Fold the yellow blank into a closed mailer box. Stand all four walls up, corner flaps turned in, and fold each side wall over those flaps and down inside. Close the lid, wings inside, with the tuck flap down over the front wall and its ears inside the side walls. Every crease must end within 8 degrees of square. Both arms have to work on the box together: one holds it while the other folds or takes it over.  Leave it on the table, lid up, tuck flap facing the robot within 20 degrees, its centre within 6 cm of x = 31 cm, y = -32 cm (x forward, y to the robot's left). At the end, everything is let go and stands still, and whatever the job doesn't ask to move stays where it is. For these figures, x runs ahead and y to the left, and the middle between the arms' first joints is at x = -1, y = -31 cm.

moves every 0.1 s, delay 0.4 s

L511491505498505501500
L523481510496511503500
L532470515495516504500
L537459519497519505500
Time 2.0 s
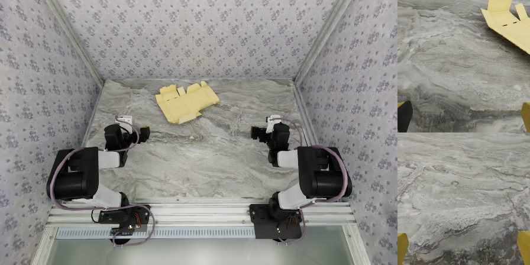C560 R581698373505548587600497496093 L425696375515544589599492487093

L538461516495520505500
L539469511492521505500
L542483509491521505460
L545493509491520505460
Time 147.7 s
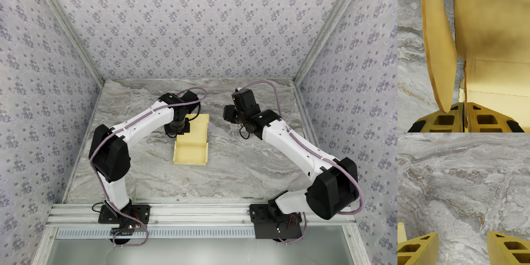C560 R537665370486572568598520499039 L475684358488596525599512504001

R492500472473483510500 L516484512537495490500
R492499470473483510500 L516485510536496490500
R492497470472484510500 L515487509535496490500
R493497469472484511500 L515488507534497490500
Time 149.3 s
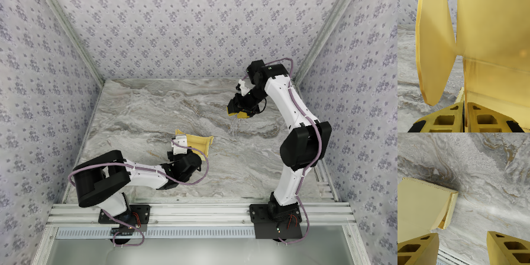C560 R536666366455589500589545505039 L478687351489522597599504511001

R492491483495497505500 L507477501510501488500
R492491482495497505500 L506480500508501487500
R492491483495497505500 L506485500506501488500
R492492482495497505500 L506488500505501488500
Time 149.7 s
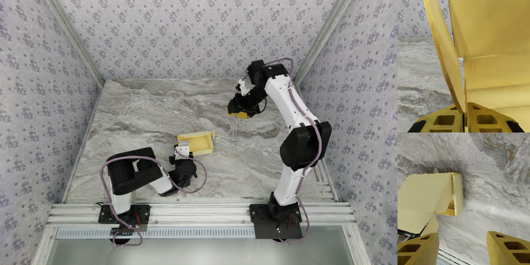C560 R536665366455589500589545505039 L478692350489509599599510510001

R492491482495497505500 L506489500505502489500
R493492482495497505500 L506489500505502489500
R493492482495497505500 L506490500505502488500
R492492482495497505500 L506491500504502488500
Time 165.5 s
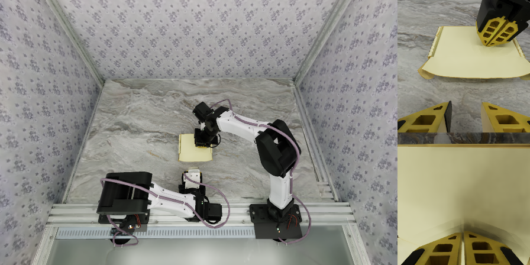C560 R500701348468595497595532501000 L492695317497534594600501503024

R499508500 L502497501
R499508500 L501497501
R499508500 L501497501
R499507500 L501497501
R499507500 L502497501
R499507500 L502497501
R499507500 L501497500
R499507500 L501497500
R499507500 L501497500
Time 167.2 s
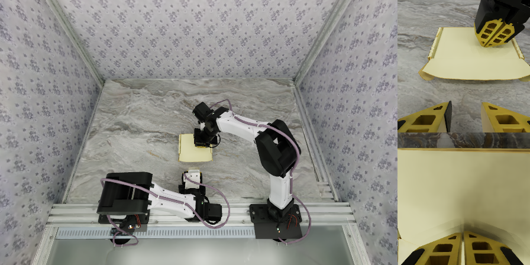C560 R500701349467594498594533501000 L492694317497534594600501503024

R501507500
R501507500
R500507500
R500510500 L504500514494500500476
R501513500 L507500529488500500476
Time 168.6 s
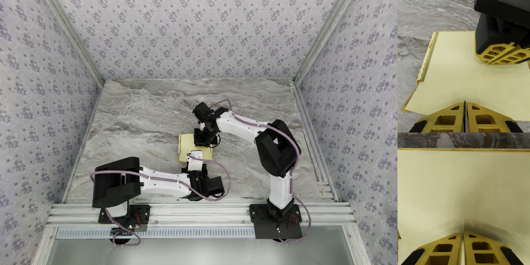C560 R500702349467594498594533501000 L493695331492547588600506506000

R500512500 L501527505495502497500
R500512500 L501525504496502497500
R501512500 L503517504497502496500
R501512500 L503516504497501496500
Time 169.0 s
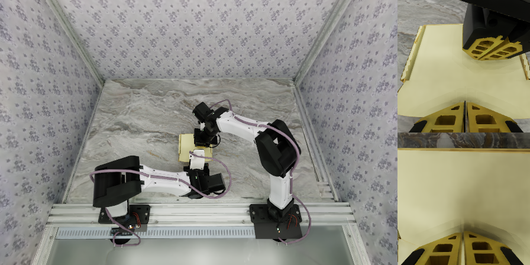C560 R500702349467594498594533501000 L496697332496551586600504503000

R501513500 L502516504497501497500
R501513499 L501518504497501497500
R501513500 L500518504497501497500
R501513499 L500519504496501497500
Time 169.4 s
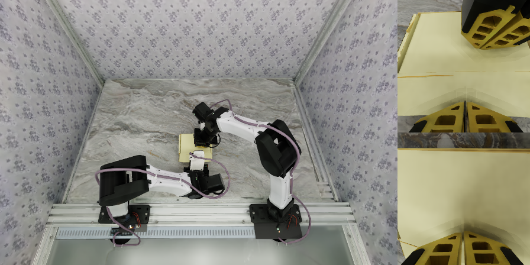C560 R500701349467594499594533502000 L496702332496552585600504502000

R501514499 L499516503496501497500
R501512499 L500512503497501497500
R501512499 L500509502497502497500
R501512499 L500508502497502497500
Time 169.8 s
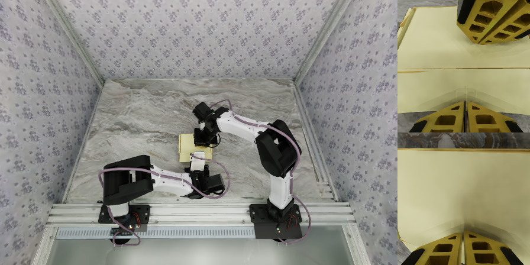C560 R500701349466594499594534502000 L496705333496552585600504502000

R501512499 L499508502497501498500
R501512499 L499508502497501498500
R501512499 L500507502497501498500
R501512499 L500507502497501498500
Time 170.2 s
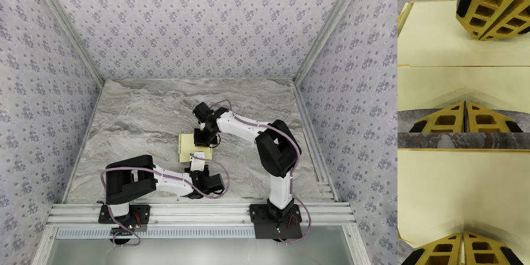C560 R500702349466594499594534502000 L496706333496552585600504502000

R501512499 L500507502497501498500
R501512499 L500507502497501498500
R501512499 L500507502497501498500
R501512499 L500507502497501498500
R501512499 L500505501
R501512499 L501503500
R501512499
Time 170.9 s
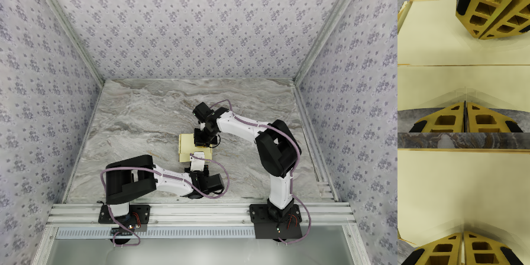C560 R500702349466594499594534502000 L496707333497553585600503502000

R501512499
R501512499
R501512499
R501512499 L499500506503500500500
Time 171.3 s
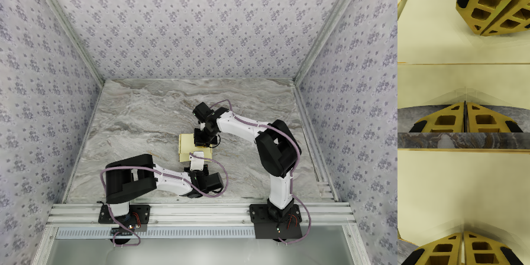C560 R500702349466594499594534502000 L496708333498555584600502501000

R501512499 L499499511505500500500
R501512499 L500499513506500500500
R501512499 L500497513506500500500
R501512499 L501495513506500499500
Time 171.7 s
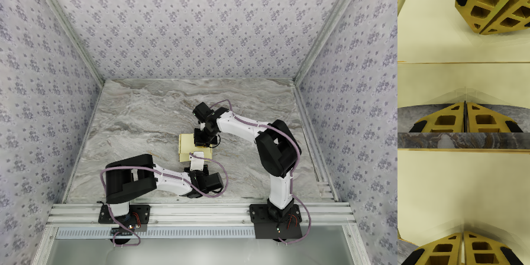C560 R500702349466594499594534502000 L496708333498555584600502501000

R501512499 L501494511505499499500
R501512499 L501494511505499499500
R501512499 L501495511505499500500
R501512499 L500495511505499500500
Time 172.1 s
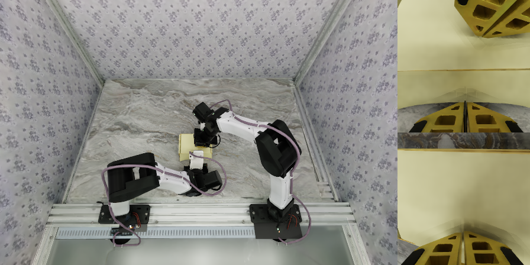C560 R500702349466594499594534502000 L496710336499553585600502500000

R501512499 L500495509505499500500
R501512499 L500494506504498500500
R501512499 L500494505504498499500
R501512499 L500494505504498499500
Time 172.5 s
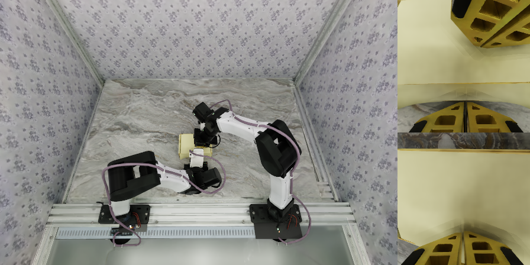C560 R499702349466594499594534502000 L496710338500552585600502499000

R501512499 L500494505504498499500
R502512499 L500494505504498499500
R501512499 L500494505504498499500
R501512499 L500494505504498499500
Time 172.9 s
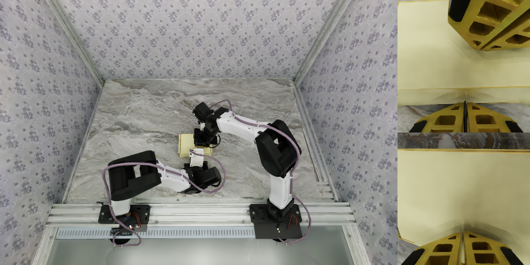C560 R499702349466594499594534502000 L496710339500552586600503499000

R502512499 L500494505503498499500
R502512499 L500495504503498499500
R502512499 L500495504503498499500
R502513498 L500495504503498499500
R502512498 L500495504503498499500
R502512498 L500495504503498499500
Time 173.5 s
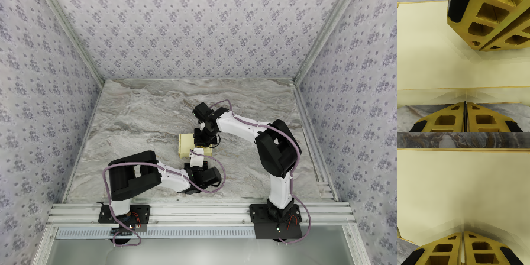C560 R499701349466594499594534502000 L496710339499551586600503499000

R502512498 L500495503503498499500
R502512498 L500495503
R503512498 L501496502
R503513498498500498500 L501497502
R503513497498500498500 L502497501
R503513497497500498500 L502497501
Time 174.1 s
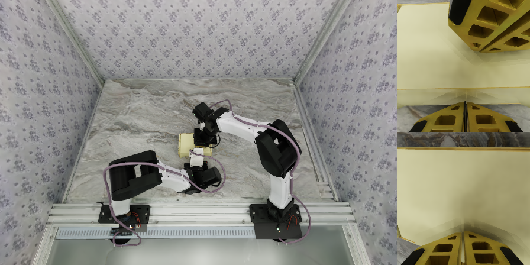C560 R499701349466594500594534502000 L496709340499550587600503500000

R503512497497500498500 L502497501
R503512497497500498500 L502497501
R503512497498500497500 L502497501
R504512497498500497500 L502497501
R504512497498500497500 L502498501
R503512497497500498500 L501492487504500499540
R503512497497500498500 L501487473507499499540
R503512497497500497500 L499485464509499499524
R503498498497500497500 L498484456510500500500
R502483498497500497500 L494482457510498500500
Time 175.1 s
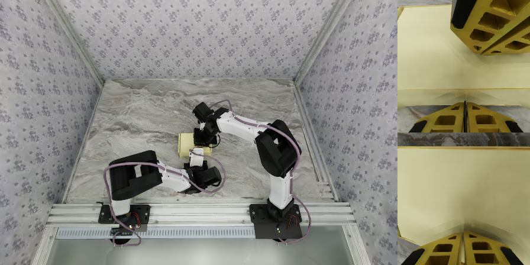C560 R499702350465594500594535502000 L495709340498549587600503501008

R500470500498500498500 L493480460511497500500
R514471502500501502540 L492484473508497501500
R531480501502502505540 L488492485505498503500
R544486499502502507534 L485498493502498505500
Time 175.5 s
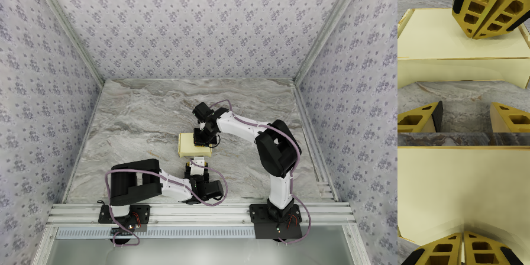C560 R499701350465594500594535502000 L496706330499540592600501500040

R548485504505502511511 L488499496500499505500
R538482509508500514506 L491500496500500506500
R531483508509498515500 L493501495499501506500
R517484507508496513500 L493501496499501506500
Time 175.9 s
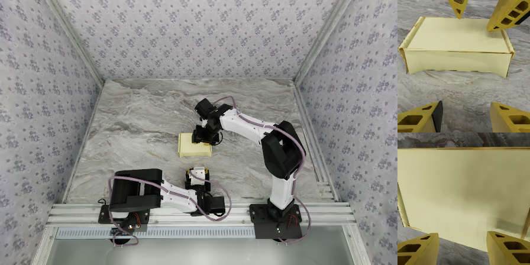C560 R504696349466594501594534499042 L497701323499533594600497502040

R512485507508496512500 L493501495499501505500
R510486506507496511500 L493501495499501505500
R512486504507496511500 L493501495499501506500
R512486505506497510500 L493501495499501505500
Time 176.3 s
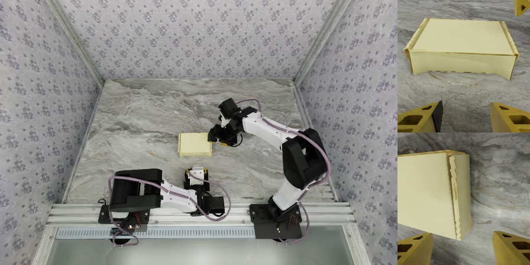C560 R520695350459591506591541494050 L496701323498532595600496503040

R508486505506496509500 L493501495499501505500
R505487504506496508500 L493501495499501505500
R504488503506496508500 L493501495499501506500
R504488502505496508500 L493501495499501505500
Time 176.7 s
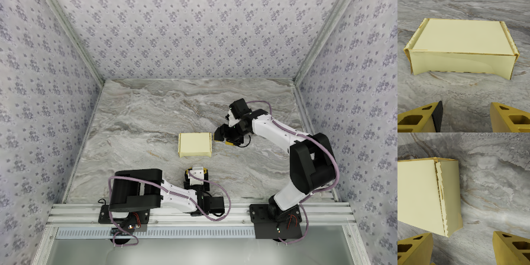C560 R526694351453588510588547495050 L496701323498532595600496503040

R505488503505497507500 L494501497499500505500
R504488503505497507500 L494501497499500505500
R501488502505497506500 L495501497499501505500
R498488502505496506500 L496501496499501504500
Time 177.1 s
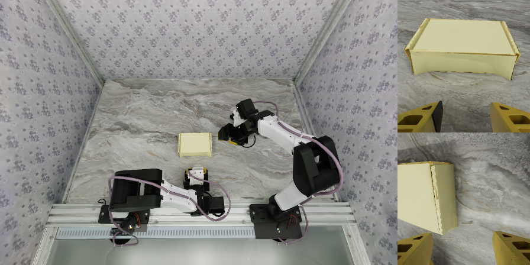C560 R529693352450586512586550496050 L496701323498532595600497503040

R497489502504496505500 L496501496499501504500
R497489502504497505500 L496501497499501504500
R497490502504497505500 L496501497499501504500
R498490502504497505500 L496501497499501504500
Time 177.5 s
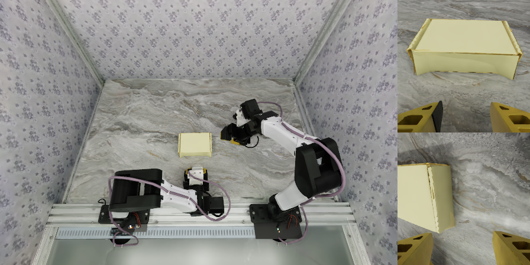C560 R531693352449585513585552496050 L496701323497532595600498504040

R498490502503497505500 L496501496499501504500
R498489503503497504500 L496501496499501504500
R497490502503497504500 L496501497499501504500
R497489502504497504500 L497501497499501503500
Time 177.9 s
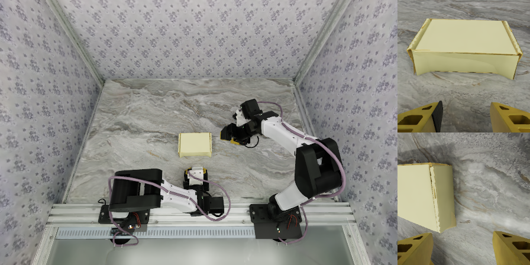C560 R531693352448584513585553497050 L496701323497532595600498504040

R497489503503497504500 L497501497499501503500
R497489502503497504500 L497501497499501503500
R497489502503497504500 L497501497499501503500
R497489502503497504500 L497501497499501503500
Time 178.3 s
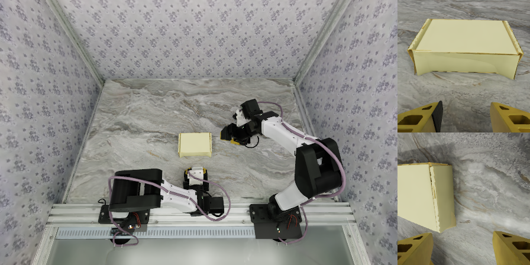C560 R531693352448584513585553497050 L495701323497532595600498504040

R497489502503497504500 L497501497499501503500
R497489502503497504500 L497501497
R498490503503498504500 L497501498
R499491503503499503500 L498500499
R499493503502499502500 L498501499
R498495502 L498500499
R499496502
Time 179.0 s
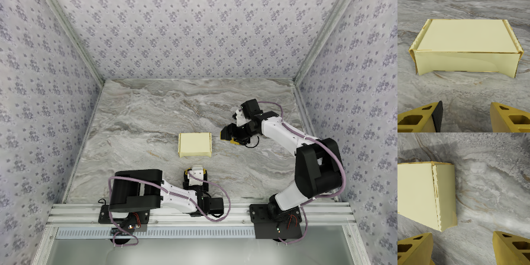C560 R531692352446583513584554499050 L495701322497532595600500503040

R499496503
R499496503
R499497503
R499496503
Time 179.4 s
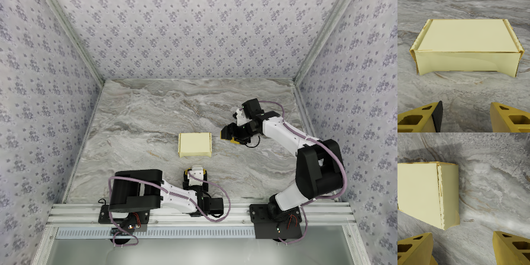C560 R530691352445582513583555500050 L495701322497532595600501503040

R499496503
R499496503
R499496503
R499497503
R499497503
R499497502
R500497503
R500497503
R499497503
R499497502
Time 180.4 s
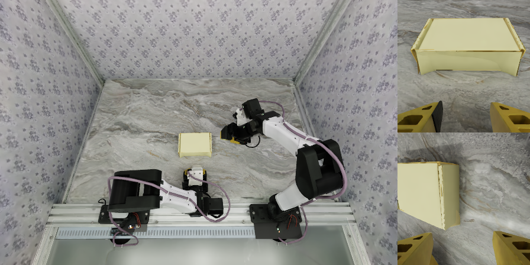C560 R530691352445582513583556500050 L495701322497533594600501503040

done
